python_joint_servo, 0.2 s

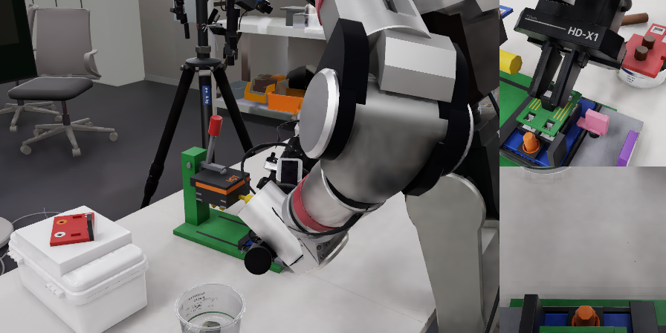R joints -20 -17 26 -79 106 -59 -3, 219 34 82, -7 82 -57, 100 9 -1, 14. L joints 27 45 -25 -110 138 27 -131, 112 139 159, 49 -77 -42, -84 -54 0, 60. Camera -308 795 590, 56 -73 -39, -79 -61 0
right.servo_j([-0.356, -0.291, 0.454, -1.372, 1.853, -1.035, -0.061])
right.gripper.move(0.014)
left.servo_j([0.474, 0.780, -0.442, -1.924, 2.417, 0.474, -2.293])
left.gripper.move(0.060)

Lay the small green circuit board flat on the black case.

right.servo_j([-0.371, -0.307, 0.484, -1.360, 1.822, -1.007, -0.063])
right.gripper.move(0.000)
left.gripper.move(0.061)
